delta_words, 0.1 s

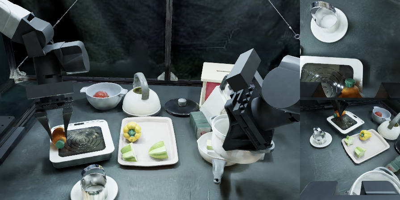R 154 339 455, -66 60 45, 47 -14 87, 7. L -227 417 599, 15 89 -44, -94 0 -33, 28. Camera 474, 0 47 88, 100 0 0

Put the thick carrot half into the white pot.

R left 47 down 2 away 25 tipaway 2 ccw 9 tipright 2 close 7 L right 11 up 37 away 2 tipaway 1 tipright 2 close 28
